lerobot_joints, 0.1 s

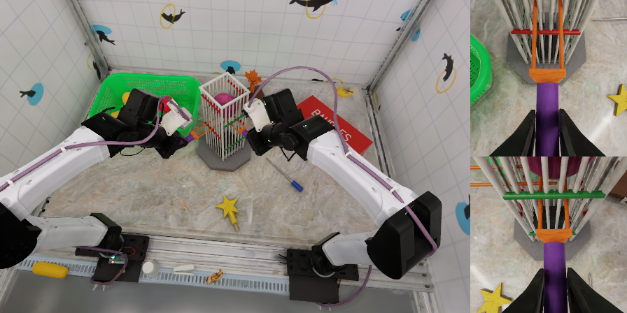R joints 36 78 67 -39 -7 -6, 291 -73 208, 46 45 -77, 70 -72 -1, 18. L joints -29 69 57 -40 12 14, 269 123 191, 44 -46 -77, -72 -70 1, 18. Camera -156 -47 829, 52 2 -85, 8 -100 2
{"right_j1.pos": 35.9, "right_j2.pos": 78.3, "right_j3.pos": 66.9, "right_j4.pos": -39.3, "right_j5.pos": -6.8, "right_j6.pos": -6.0, "right_grip.pos": 18, "left_j1.pos": -28.7, "left_j2.pos": 69.1, "left_j3.pos": 56.9, "left_j4.pos": -40.1, "left_j5.pos": 11.6, "left_j6.pos": 13.9, "left_grip.pos": 18}

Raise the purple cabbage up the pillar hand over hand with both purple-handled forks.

{"right_j1.pos": 35.9, "right_j2.pos": 78.3, "right_j3.pos": 66.9, "right_j4.pos": -39.3, "right_j5.pos": -6.8, "right_j6.pos": -6.0, "right_grip.pos": 0, "left_j1.pos": -30.6, "left_j2.pos": 74.0, "left_j3.pos": 60.1, "left_j4.pos": -37.0, "left_j5.pos": 9.6, "left_j6.pos": 12.0, "left_grip.pos": 0}
